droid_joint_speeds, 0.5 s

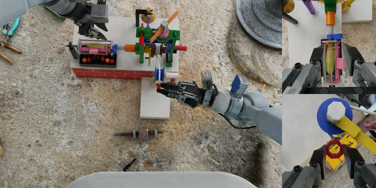R joints -32 43 -52 70 90 20 -69, 366 -47 294, 17 97 15, 79 -5 -61, 27. L joints -39 -53 100 -80 -53 13 47, 527 118 323, 0 -40 -92, -100 5 -2, 27. Camera 104 12 1201, 26 0 -97, -1 -100 0

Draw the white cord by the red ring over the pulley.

[0.00, 0.01, 0.00, -0.02, 0.00, 0.00, -0.01, 1.00, 0.00, 0.00, 0.00, 0.00, 0.00, 0.00, 0.00, 0.72]
